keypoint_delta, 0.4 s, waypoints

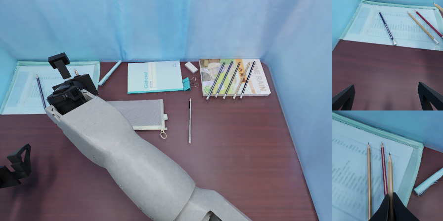R -284 481 324, -33 65 69, 90 -1 44, 6. L -412 464 99, -15 51 85, 98 0 18, 79. Camera 553, 0 90 43, 100 0 0

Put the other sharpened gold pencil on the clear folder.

R437506514495498497484498495 L500500500505500501496500499
